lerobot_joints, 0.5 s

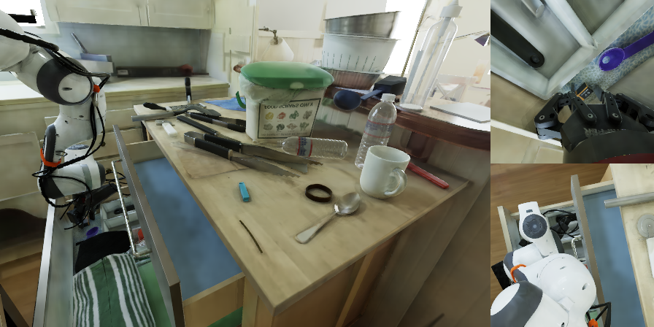R joints 11 77 19 -105 -70 168 -33, 324 337 -400, -13 9 -99, -87 -48 7, 52. Camera 197 -636 312, 66 59 -48, 68 -73 4
{"j1.pos": 11.3, "j2.pos": 76.9, "j3.pos": 18.5, "j4.pos": -105.0, "j5.pos": -69.6, "j6.pos": 168.2, "j7.pos": -32.7, "grip.pos": 59}

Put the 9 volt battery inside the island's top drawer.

{"j1.pos": 11.4, "j2.pos": 76.9, "j3.pos": 18.5, "j4.pos": -105.0, "j5.pos": -69.7, "j6.pos": 168.2, "j7.pos": -32.3, "grip.pos": 14}
